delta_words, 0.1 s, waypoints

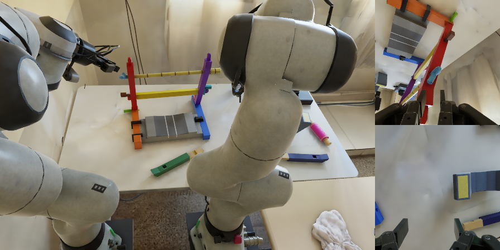R 303 718 802, 19 98 -2, 97 -20 -15, 71. L -226 589 802, 54 69 48, -66 -1 75, 24. Camera 922, 5 74 67, 100 -7 0

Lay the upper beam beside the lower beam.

R right 31 down 12 near 20 tipnear 2 ccw 14 tipright 3 close 1 L down 1 away 2 tipnear 1 tipleft 1 open 1
